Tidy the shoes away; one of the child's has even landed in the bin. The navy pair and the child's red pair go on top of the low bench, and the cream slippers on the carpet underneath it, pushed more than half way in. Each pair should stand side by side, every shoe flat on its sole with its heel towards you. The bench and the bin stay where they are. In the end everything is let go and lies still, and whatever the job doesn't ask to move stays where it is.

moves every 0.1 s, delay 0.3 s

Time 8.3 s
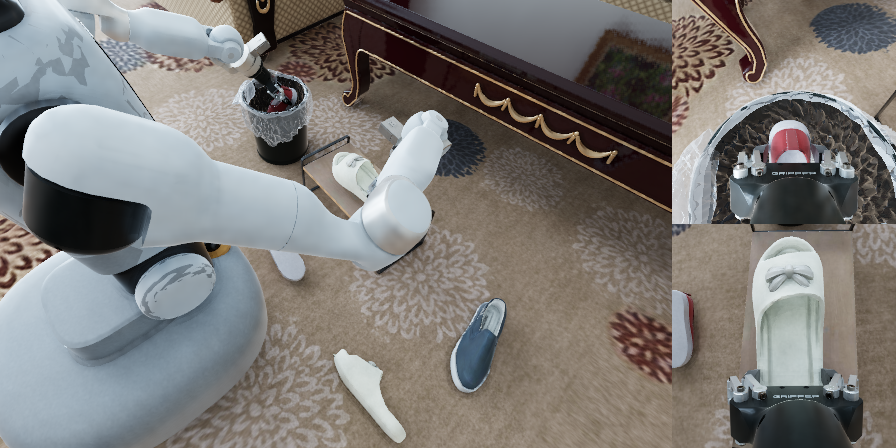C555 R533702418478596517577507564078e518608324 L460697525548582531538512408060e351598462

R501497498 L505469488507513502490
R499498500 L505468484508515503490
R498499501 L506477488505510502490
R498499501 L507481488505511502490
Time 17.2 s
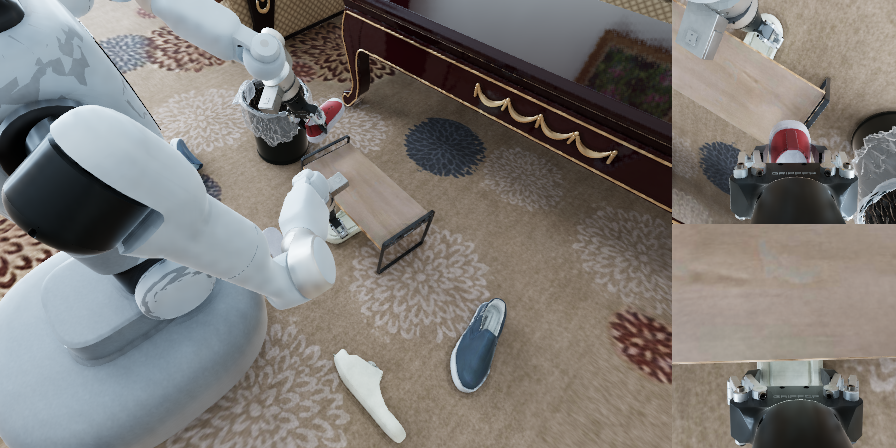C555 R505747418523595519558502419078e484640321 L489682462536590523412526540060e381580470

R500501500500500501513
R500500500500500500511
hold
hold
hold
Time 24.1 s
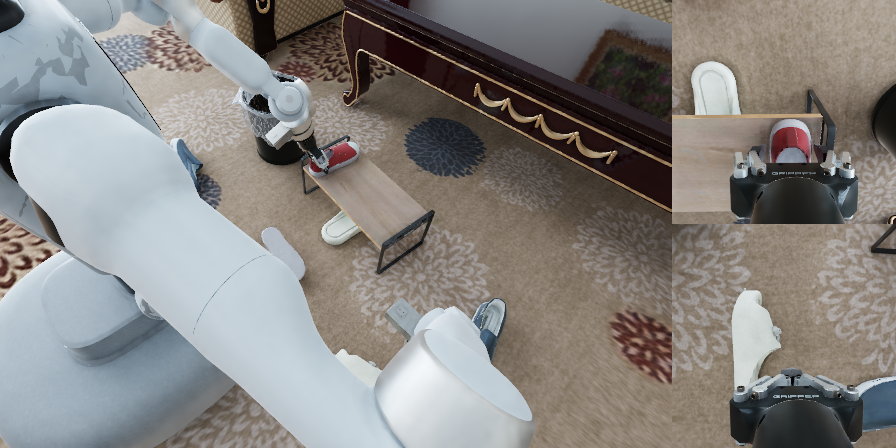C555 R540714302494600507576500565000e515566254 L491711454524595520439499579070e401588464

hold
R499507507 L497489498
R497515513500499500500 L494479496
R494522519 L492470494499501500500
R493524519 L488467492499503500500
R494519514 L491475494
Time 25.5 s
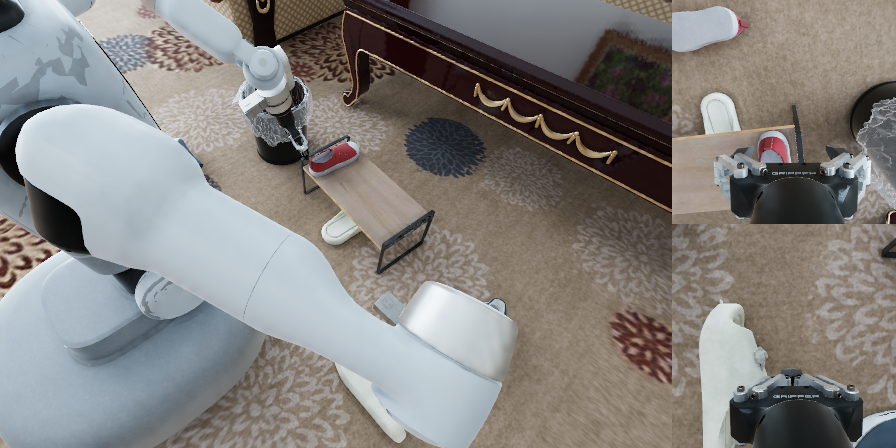C555 R537732313494600507574500567000e523578270 L474694455521597511449501586100e383577471

R494518499 L469506511497499503500
R492512497 L469506511497497503500
R491508495 L467507511497496503500e482491500
R490506494 L471507510498496503500e486490500
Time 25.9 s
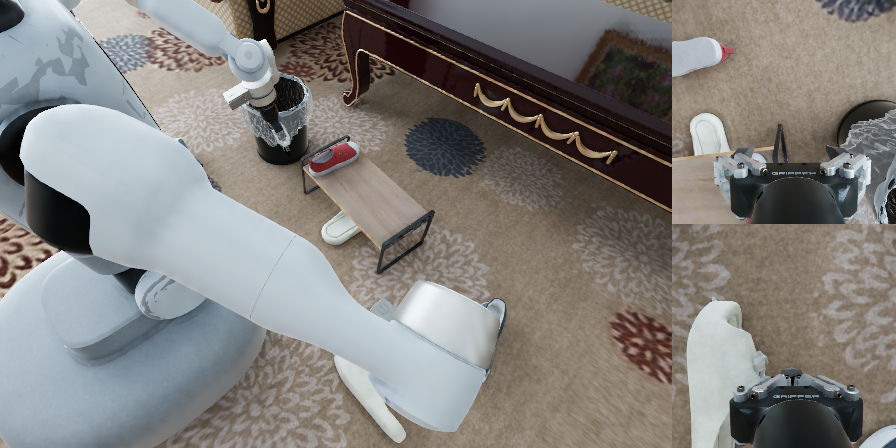C555 R536740313494600507574500567000e523584273 L461696459516598506451503587100e372575471

R488501491 L470507511498495503500
R486497489 L469508511497493503500
R487497491 L472507511497493503500
R485493492500500502500 L472508510497493503500
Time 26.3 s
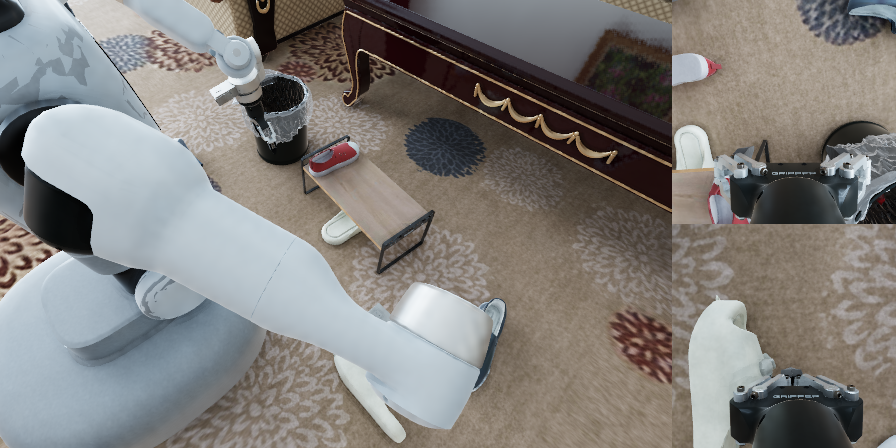C555 R533742311494600507574500567000e523586273 L448698464512599503446504584100e365572471

R483488489 L468509511497492503500
R483486487501500501500 L464511513497491504500e485494498
R482485489 L465510513497490504500e487494498
R482484489502500501500 L466508515498489504500
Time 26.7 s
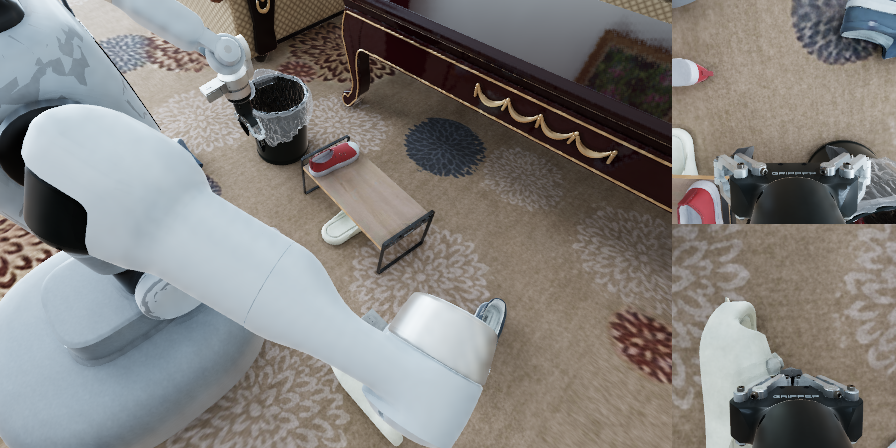C555 R529740307493600507574501567000e521583269 L437701468509600500438505578100e358572470

R481484490e488487477 L465509515498488504500
R486489493 L475507511499491502500
R486485494501500502540 L474507510498491503500
R487478491501500502540 L469508511497489504500
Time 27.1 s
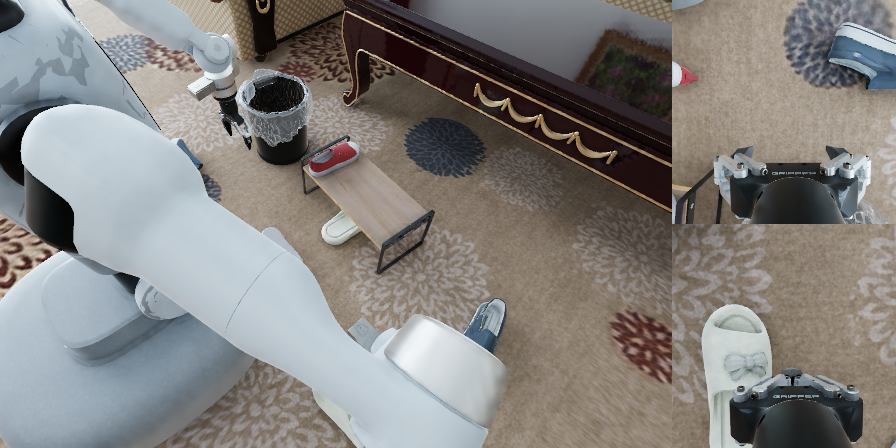C555 R523734301492599508574500567000e518577261 L423704472504600497427505568100e352570469

R493484494501501500540 L477506510499492503500
R494484495501500500540 L476506509499492503500
R496480491501499501540 L473507510498489503500
R501484483502500502540 L463509515498485505500
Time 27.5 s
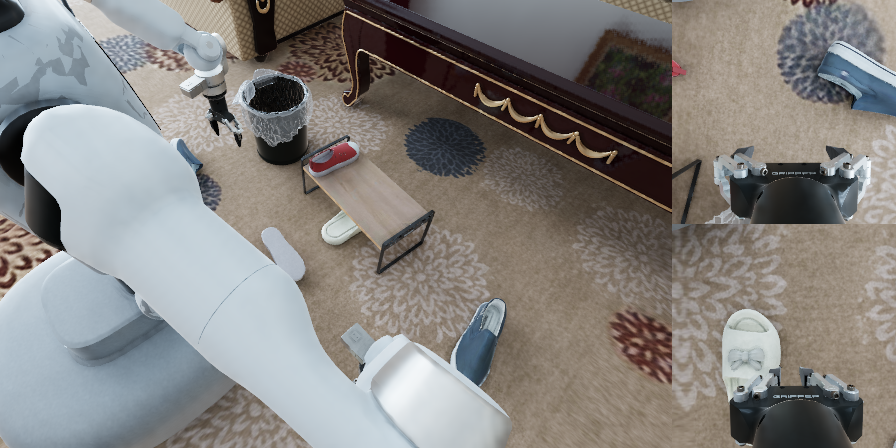C555 R519727296491599508575501567033e514572253 L413707477501600494418504557100e347570468

R504492482503500502534 L463508515498484506500e496498499
R505497484501501501521 L475506511499490505500e500497500
R506498481501501501510 L475505512499490505500
R506498479502500502500 L471506512498486506500
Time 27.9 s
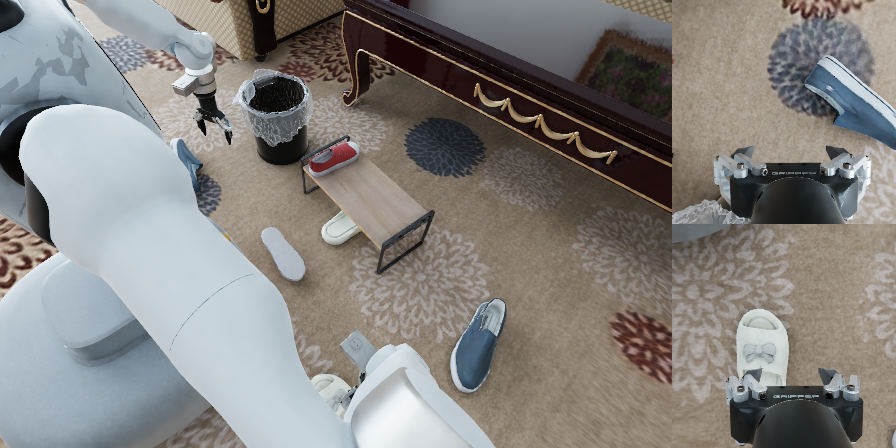C555 R518721291489599511574501567085e510567247 L402710480497600491409501542100e343570466

R506500481 L476505510499490505500
R504501482501500501500 L477505510500490504500
R504499482502500502500 L473505510499486504500
R508499472501501502500 L463506514500482505500
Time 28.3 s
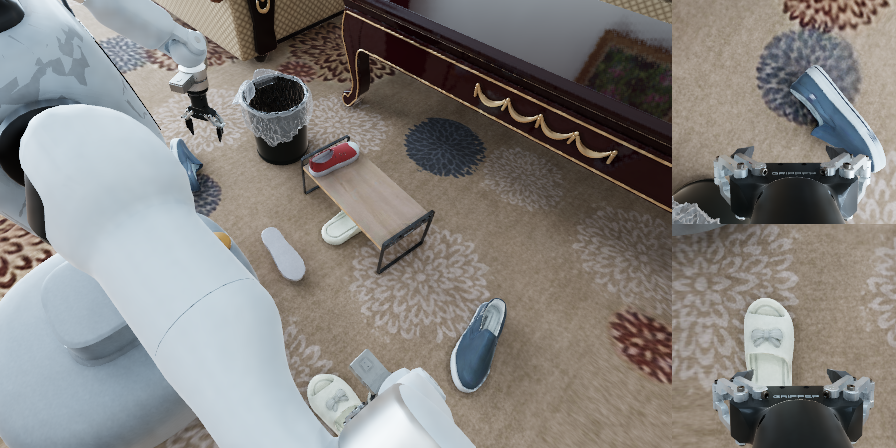C555 R520720284487598513574501567100e507565245 L392711484491599487404495527100e343570466

R507499472502501502500 L462505515502481505500
R507500473502501502500 L465504512503482504500
R506500475 L470504509504484502500
R506500481500500501500 L476503506503488501500
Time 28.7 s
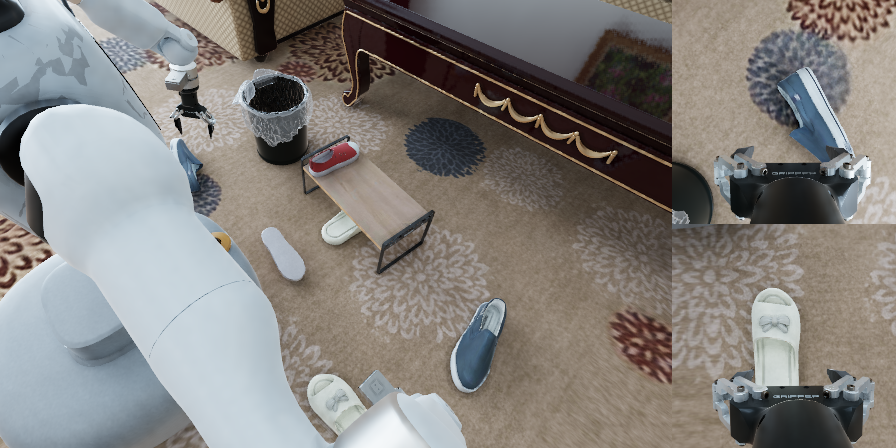C555 R523719277484597517574501567100e506564244 L381713488489598485401490506100e340570465

R504500486501500501500 L480502503502490501500
R503500488 L485501503503492500500
R501500491 L486501503503493500500
R501500493501500501500 L489502501502494500500
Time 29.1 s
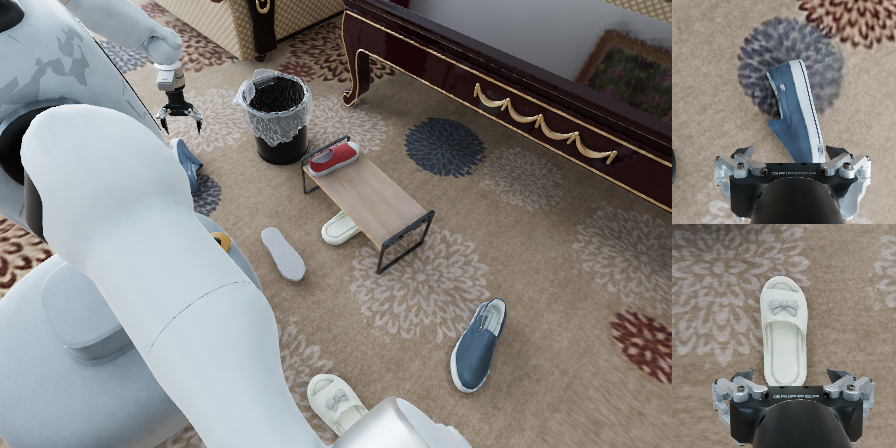C555 R525719268482597519574501567100e506564244 L370714492489599487402487485100e335570463

R501501493 L492502500501495500500
R502501493 L492501500501496500500
R500501497 L493501500501497500500
R500501497 L493501500501497500500
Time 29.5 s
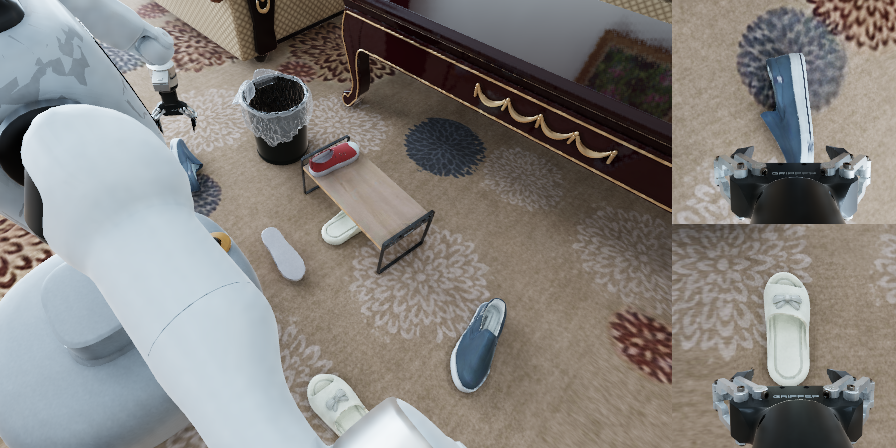C555 R526718265481596520574501567100e506564244 L365715494491599490404488475100e331569461

R500501497501500501500 L493501500501496500500
L495501499
L498501499
R498501501
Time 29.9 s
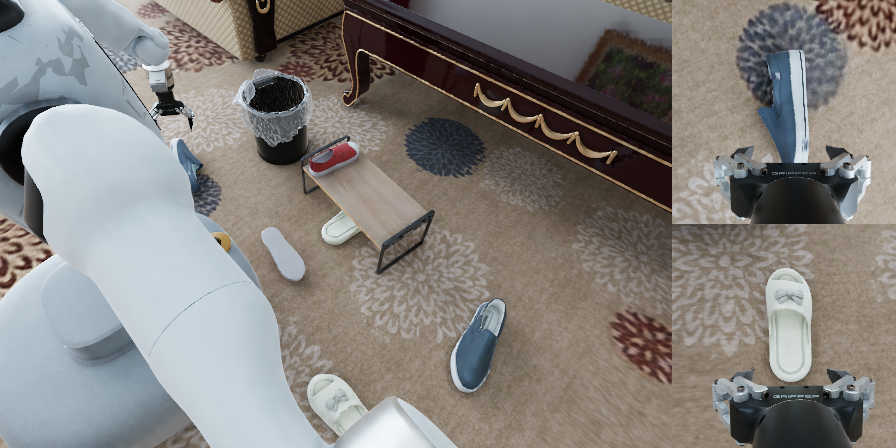C555 R527718263481596520574501567100e506564244 L363715494491599492405489470100e329569460

R498501501
R498501501
hold
hold
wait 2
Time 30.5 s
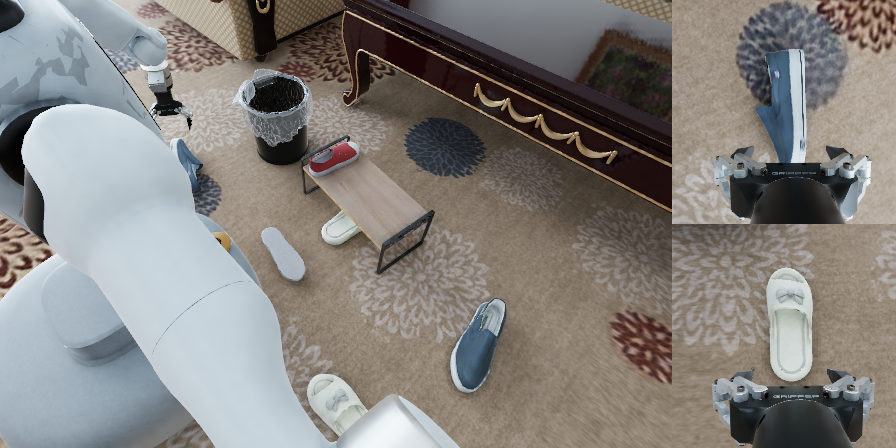C555 R527718262481596520574501567100e507565245 L362715494491599492406489468100e328569459

R499508503 L500507497503501497500
R498516505 L501513494506502495500
R498523505 L497522490505502496500
R498527503 L499528491504501496500
R496530503 L498533495
R496532503 L495536498
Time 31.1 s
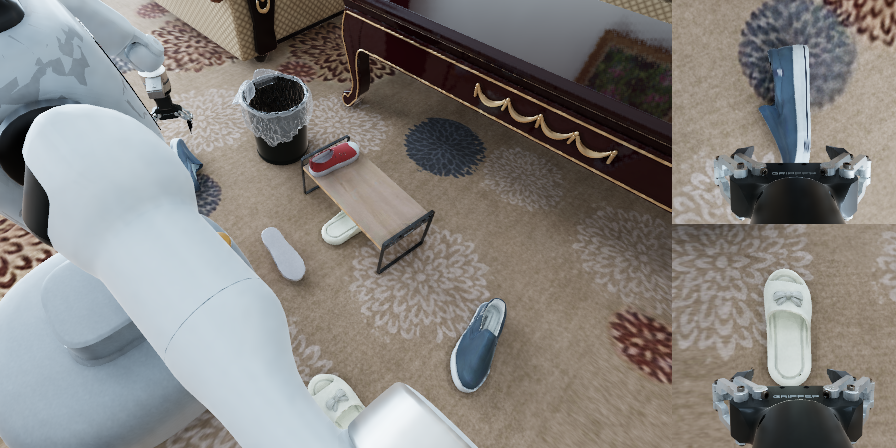C555 R526723265480596521574500567100e509568247 L363719493496600498405496469100e328570459

R496531502 L496536501
R496532502 L495536501
R495534502 L495536501e523529504
R496527501e497526509 L495528502e515524501
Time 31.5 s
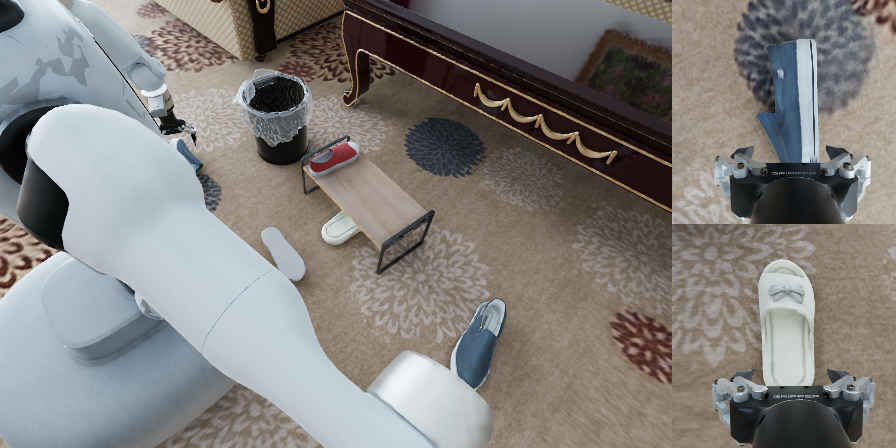C555 R524735268480596521574500567100e514578255 L363732491500600500405500469100e336575463

R498516499e495516502 L498516502
R502511498 L499510503
R501506500499499499460 L500505501500500500460
R502502501500499499460 L500501500500501500460
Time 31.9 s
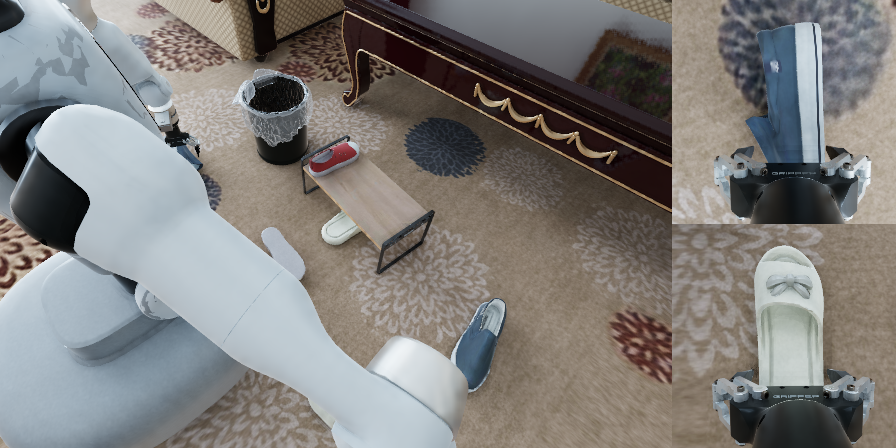C555 R521747270480596521574501567100e515589261 L362745491498600500405499470100e344584465

R503499500500500500460 L501500501500500500460
R502499499500500500460 L500500499499500500460
R502500499500500500460 L500500499499500500460
R503500500500500500460 L500500499500500500460
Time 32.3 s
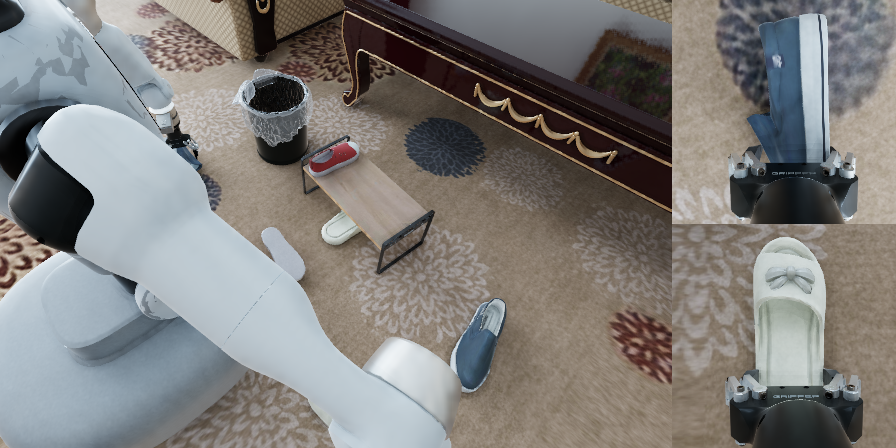C555 R521749270480596520574501568081e515591261 L362746492499600501405499470077e346585465

R502492500 L502491499
R501485501 L503481498
R501480506500502500490 L511475497499501500490
R499479511501503501490 L518474494
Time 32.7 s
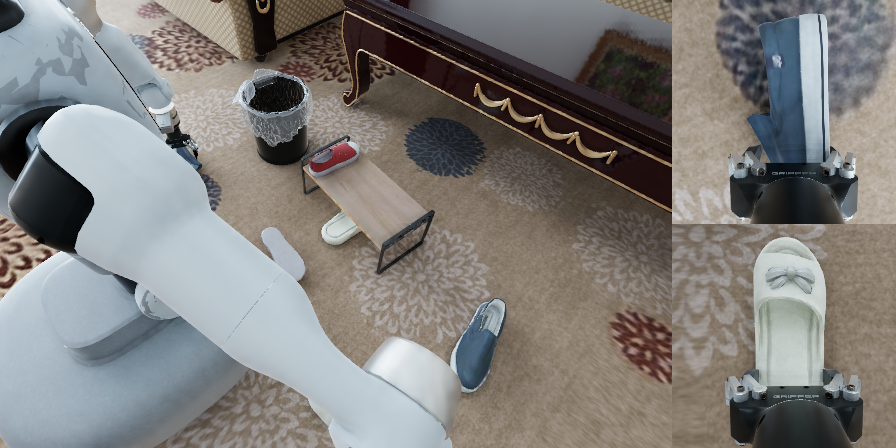C555 R521749270480596520574501568081e515591261 L362746492498600500405498470077e345585465

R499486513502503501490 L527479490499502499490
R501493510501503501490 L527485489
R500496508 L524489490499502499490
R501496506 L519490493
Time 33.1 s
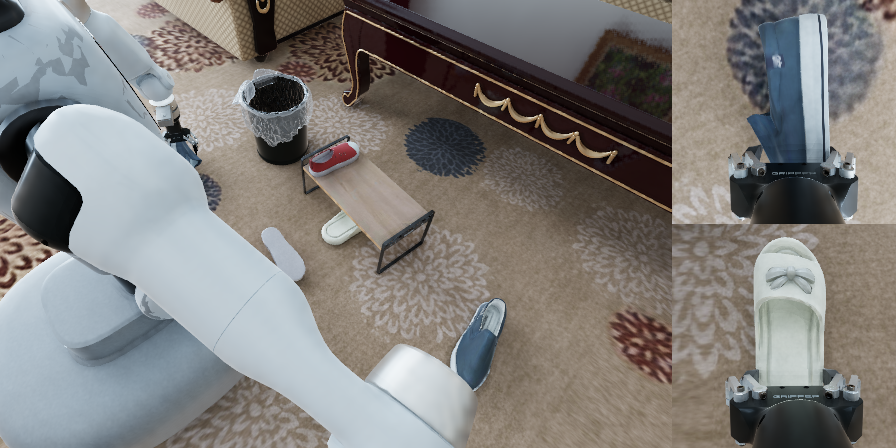C555 R521742271480596520575502566081e515584258 L366737489497600499404497471077e341579464

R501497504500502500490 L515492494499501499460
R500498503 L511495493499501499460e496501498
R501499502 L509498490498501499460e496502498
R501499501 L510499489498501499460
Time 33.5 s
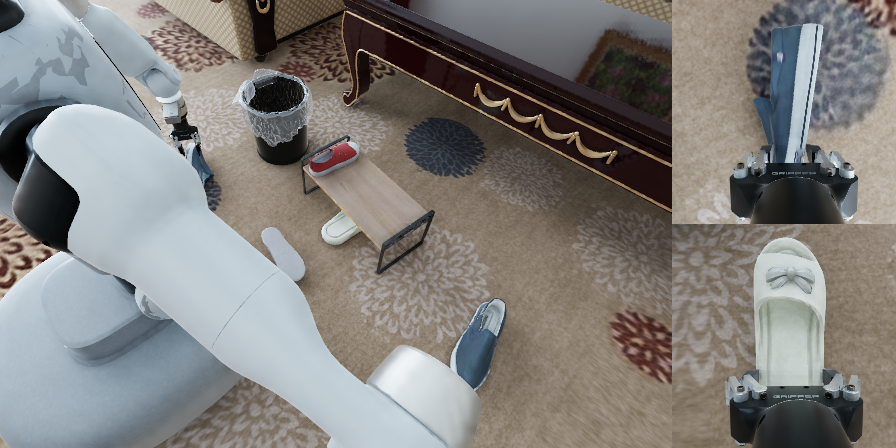C555 R521740274480596521577502564080e515583257 L374733487497600499404497473044e340577464

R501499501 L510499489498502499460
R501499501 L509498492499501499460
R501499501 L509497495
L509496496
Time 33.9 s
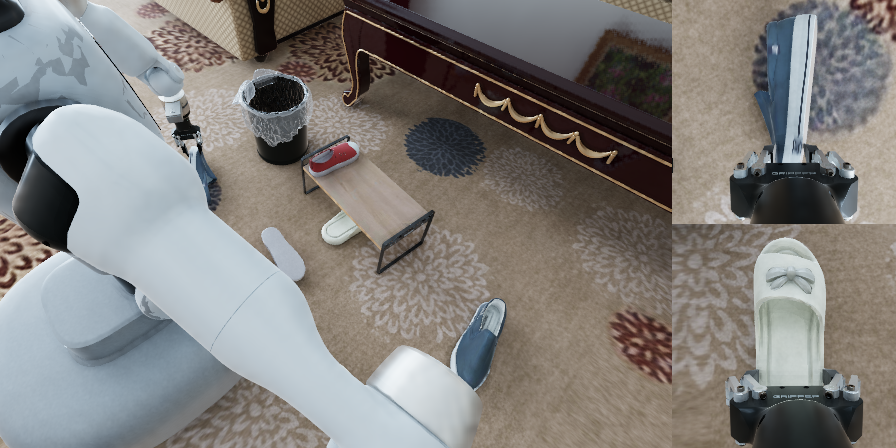C555 R521740274480596521577502563080e514582257 L376732485498600498404497474040e339577464

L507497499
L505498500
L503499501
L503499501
